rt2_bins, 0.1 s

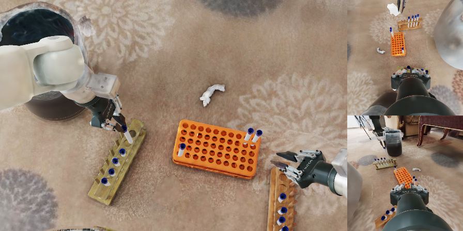R 452 -160 203, 27 65 -71, 92 -38 0, 24. L 405 219 220, 0 -33 -94, -100 -1 0, 14. Camera 87 -15 1212, 36 12 -92, 31 -95 0

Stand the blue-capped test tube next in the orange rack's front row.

0 128 135 128 128 128 128 191 130 118 129 128 127 129 255
